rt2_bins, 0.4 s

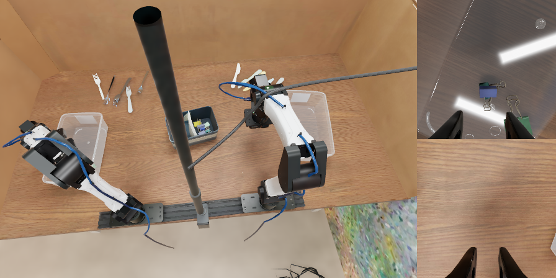R 268 -232 164, 16 0 -99, 0 -100 0, 19. L 252 517 75, 16 9 -98, 39 -92 -2, 35. Camera -188 -23 965, 46 -2 -89, -9 -100 -2

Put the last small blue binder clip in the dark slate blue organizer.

0 128 128 128 128 128 128 202 128 127 121 128 128 128 161
